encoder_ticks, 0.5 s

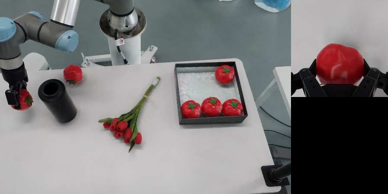R joints 91 -108 -113 -28 91 65, 612 -114 96, 36 4 -93, -84 -41 -34, 79. Camera 834 496 973, -44 -19 -88, -41 91 1
3084,824,757,1728,3088,2789,79

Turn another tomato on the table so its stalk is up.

2967,697,728,1979,3405,3050,38
